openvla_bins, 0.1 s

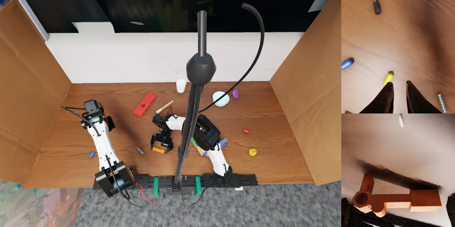R -71 222 1012, -35 82 46, 94 33 13, 90. L -342 77 877, -20 21 96, 88 -40 27, 11. Camera 995, 1 -55 -84

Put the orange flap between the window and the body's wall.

128 128 128 128 128 128 245 128 128 128 128 128 128 34
